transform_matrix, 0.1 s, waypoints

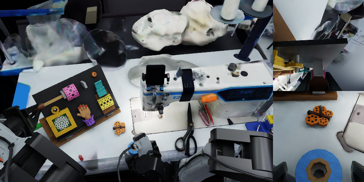R 208 76 24, 77 40 -50, 46 -89 -2, 78. L 331 395 174, 81 -37 -45, 55 27 79, 17. Camera -95 109 820, 58 -7 -81, -13 -99 0
right matrix: 0.449 0.458 0.767 0.208 0.216 -0.889 0.405 0.076 0.867 -0.016 -0.498 0.024; gripper: 0.078
left matrix: 0.170 0.554 0.815 0.331 0.887 0.273 -0.371 0.395 -0.428 0.786 -0.445 0.174; gripper: 0.017

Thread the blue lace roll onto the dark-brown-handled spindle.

right matrix: 0.449 0.468 0.761 0.209 0.233 -0.884 0.405 0.076 0.862 -0.005 -0.506 0.018; gripper: 0.079
left matrix: 0.171 0.554 0.815 0.331 0.886 0.275 -0.372 0.396 -0.430 0.786 -0.444 0.173; gripper: 0.012
